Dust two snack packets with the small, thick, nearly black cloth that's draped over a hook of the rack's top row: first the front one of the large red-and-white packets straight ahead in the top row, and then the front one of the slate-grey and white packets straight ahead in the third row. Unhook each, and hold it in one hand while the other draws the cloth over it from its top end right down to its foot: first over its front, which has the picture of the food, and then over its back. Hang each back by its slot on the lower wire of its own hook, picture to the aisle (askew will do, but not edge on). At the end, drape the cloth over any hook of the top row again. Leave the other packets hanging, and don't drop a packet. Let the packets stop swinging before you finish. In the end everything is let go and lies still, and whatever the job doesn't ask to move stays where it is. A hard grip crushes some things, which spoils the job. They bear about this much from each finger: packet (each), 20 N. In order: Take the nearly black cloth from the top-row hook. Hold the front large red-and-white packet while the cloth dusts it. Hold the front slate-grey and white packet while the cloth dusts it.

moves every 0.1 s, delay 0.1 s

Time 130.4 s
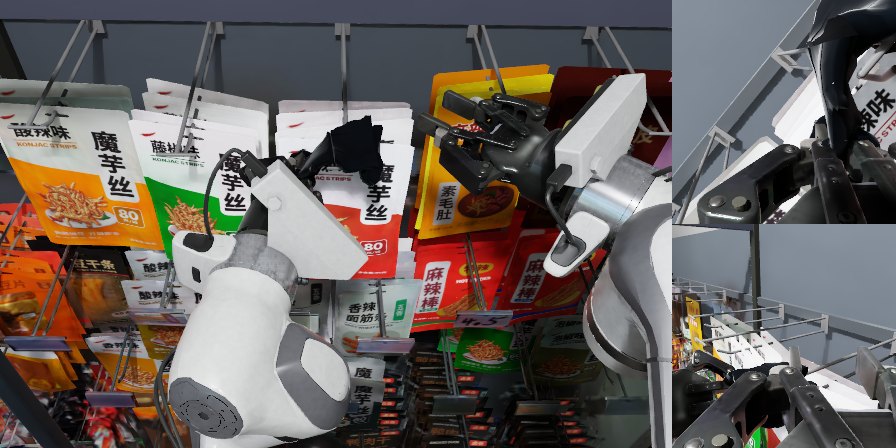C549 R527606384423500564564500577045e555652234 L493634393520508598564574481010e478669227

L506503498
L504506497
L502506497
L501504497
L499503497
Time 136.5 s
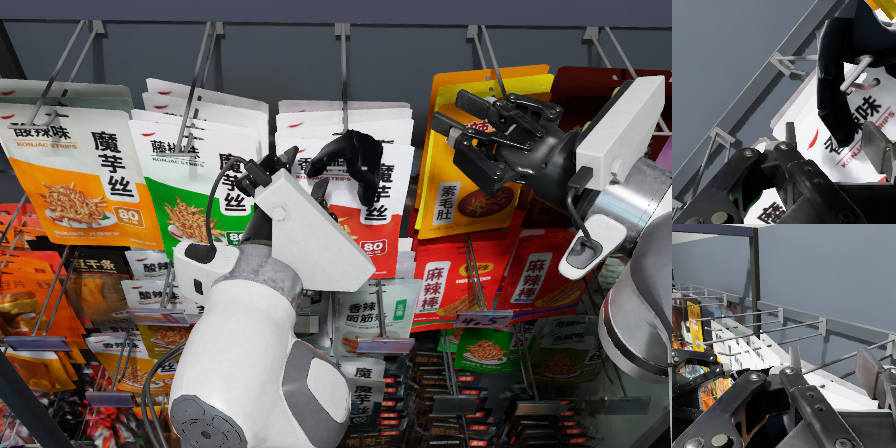C549 R531605382423498564564500577045e556652233 L494632387520509598564574480052e480676223

R511506484 L490507455
R509507486 L491508461
R507508488498501498500 L492508468
R506509489498501498500 L493508474
R505509490498501498500 L494508478e488519484
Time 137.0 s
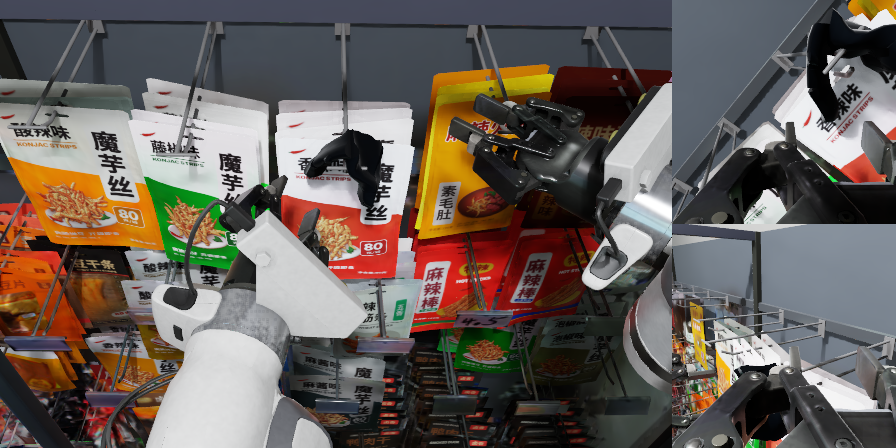C549 R535604379423497563563499577045e556653231 L491631374520509598564574481052e479687215

R505510491497501498500 L495508482e486514485
R505510491497501498500 L497508483
R504510491497501498500 L498507485
R504510491497501499500 L498507485
R504510491497501499500 L498507486
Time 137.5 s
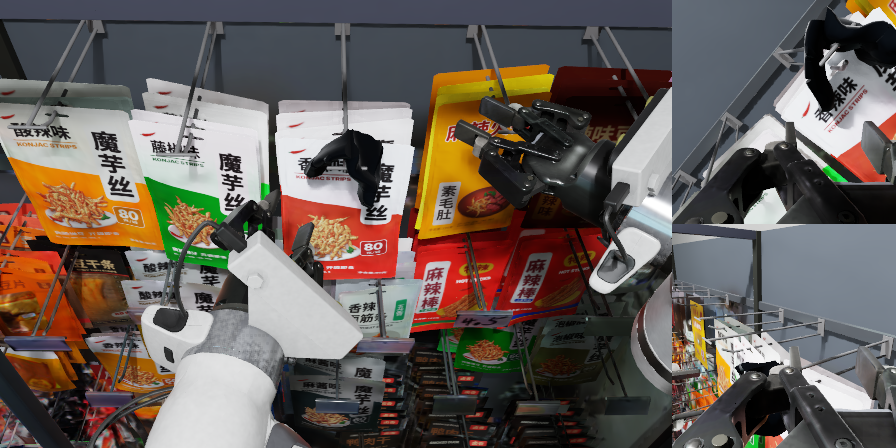C549 R536604378423497563563498577045e557654231 L490631369519509598565574481052e477692212

R504510492497501499500 L498507489e486507490
R503510492497501499500 L498507491e486505491
R502510493497501498500 L499507494
R501510493497501498500 L499506495
R501510493497501498500 L499505496
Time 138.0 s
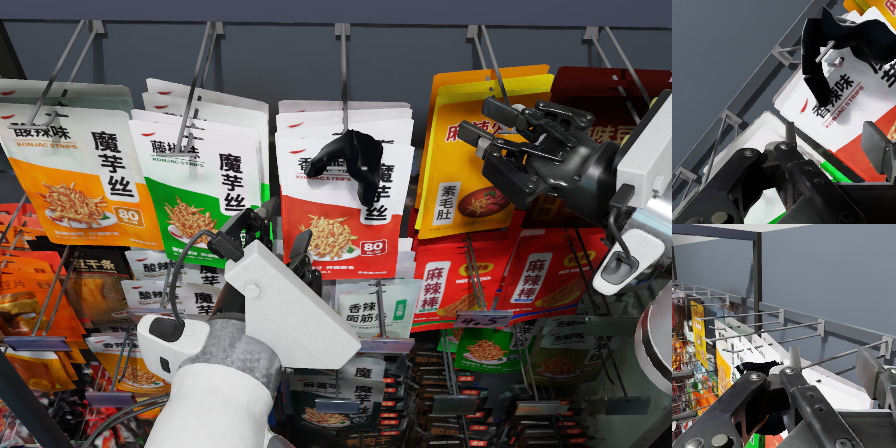C549 R537604377422497563563498578045e557654231 L490631367519509598564574481052e475693210

R501509494 L499505497
R501506495 L500504497
R500504497 L499502497
R499502499 L499500498
R498501501
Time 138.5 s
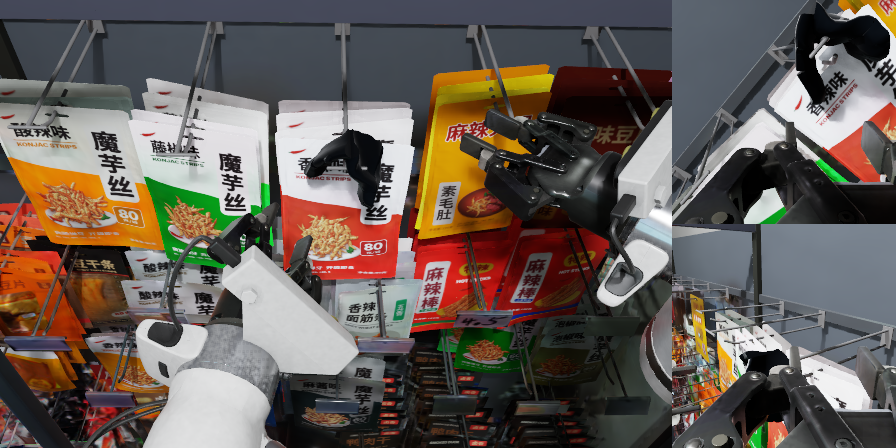C549 R537606375423500564564499577045e556655229 L490633366520510597565573479052e473694209

R498500502
R499499502
R501499502
R501498502
R501498502
R501498502
R501498502
R501498502
R501498502
R501498502
R501498502
R501498502
R501498502
R501498502
R501499501
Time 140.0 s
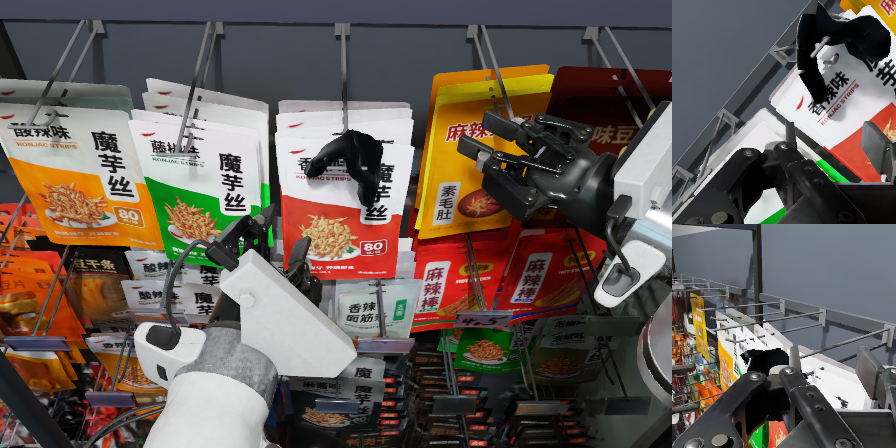C549 R537606376423500564564500577045e555655229 L489632366520509598565573480052e473694209

hold
hold
hold
hold
hold
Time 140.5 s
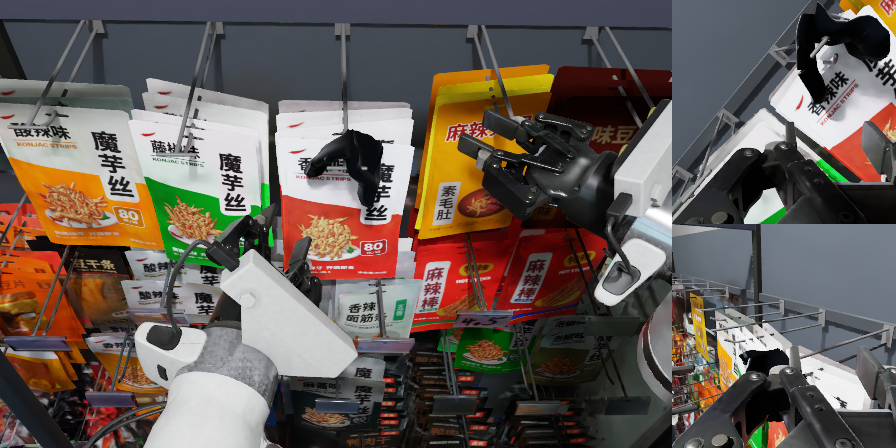C549 R537606376423500564564499577045e555655229 L489633366520509598565573480052e473694209

done
